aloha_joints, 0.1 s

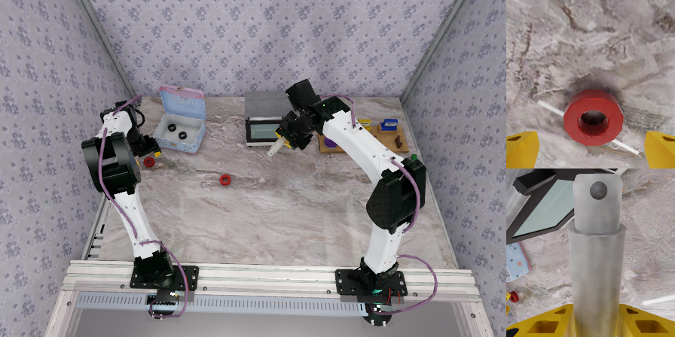R joints 31 107 103 -57 -8 69, 384 -51 198, 34 35 -87, -51 -71 -49, 24. L joints 20 126 100 -62 1 -13, 409 447 36, 5 1 -100, 54 -84 2, 65. Camera -167 13 906, 53 4 -85, 3 -100 -2
[0.340, 2.199, 1.753, -1.075, 0.021, -0.231, 0.70, 0.541, 1.860, 1.789, -0.993, -0.134, 1.207, 0.26]

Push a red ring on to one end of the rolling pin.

[0.342, 2.232, 1.768, -1.073, 0.028, -0.219, 0.71, 0.541, 1.860, 1.789, -0.993, -0.134, 1.207, 0.12]
